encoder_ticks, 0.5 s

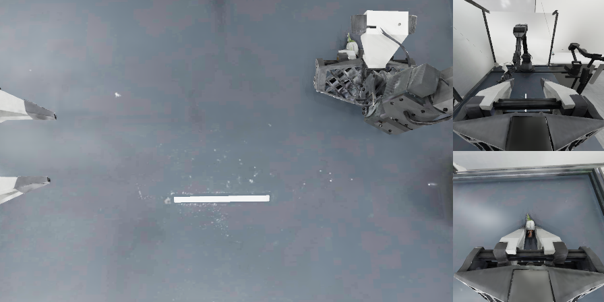R joints -20 18 50 92 -49 -29, 245 -226 14, 76 -2 -65, -2 -100 0, 19. L joints -1 -54 68 1 -13 -1, -1 178 301, -1 -100 -1, -100 1 2, 62. Camera -156 -4 795, 29 -1 -96, -2 -100 0
1815,2258,2621,3091,1495,1723,19,2042,1434,2825,2062,1896,2038,62

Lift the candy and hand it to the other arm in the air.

1816,2204,2622,3136,1499,1654,7,2042,1434,2825,2062,1896,2038,62
